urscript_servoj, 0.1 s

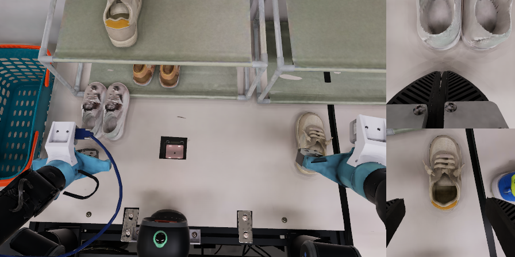R joints -6 50 -36 -1 56 5, 198 -313 278, 41 -6 -91, -15 -99 0, 96. L joints -24 64 -18 24 26 -43, 215 245 176, 46 0 -89, 0 -100 0, 0. Camera 88 -18 846, 29 0 -96, 3 -100 0
servoj([-0.1111, 0.8776, -0.6200, -0.0248, 0.9725, 0.0887]) # right
rq_move(3) # right
servoj([-0.4248, 1.1151, -0.3094, 0.4247, 0.4471, -0.7428]) # left
rq_move(255) # left

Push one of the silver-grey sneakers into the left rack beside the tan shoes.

servoj([-0.1118, 0.8775, -0.6200, -0.0243, 0.9726, 0.0868]) # right
rq_move(1) # right
servoj([-0.4354, 1.1612, -0.3366, 0.4732, 0.4530, -0.8386]) # left
